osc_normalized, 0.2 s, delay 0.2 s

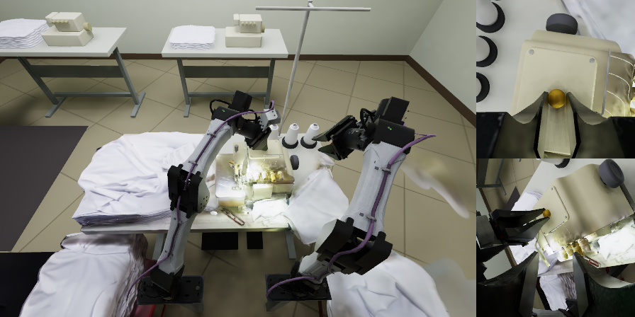R 341 -271 342, 73 27 -62, -41 -54 -73, 39. L 442 -120 222, 12 -81 -58, -99 -16 2, 21. Camera -117 5 829, 63 -3 -77, -2 -100 2

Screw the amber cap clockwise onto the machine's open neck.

[0.000, 0.000, 0.000, 0.000, 0.000, 0.000, 0.10, 0.000, 0.001, -0.006, 0.000, 0.000, 0.000, 0.08]
